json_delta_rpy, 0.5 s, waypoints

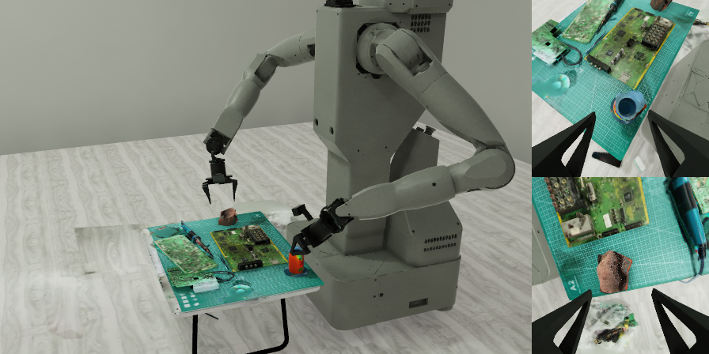R 427 -274 85, -3 29 -96, 96 -24 -11, 88. L 304 217 98, 37 -55 -74, -83 -56 0, 79. Camera 934 1717 926, -31 -89 -34, -95 33 0

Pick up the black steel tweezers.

{"right": {"position": {"x": 20.5, "y": 79.6, "z": 8.2}, "rotation": {"roll": 6.6, "pitch": -2.3, "yaw": 3.2}, "grip": 0.60}, "left": {"position": {"x": 4.2, "y": 3.9, "z": 23.6}, "rotation": {"roll": -0.3, "pitch": 0.5, "yaw": -5.4}, "grip": 0.88}}
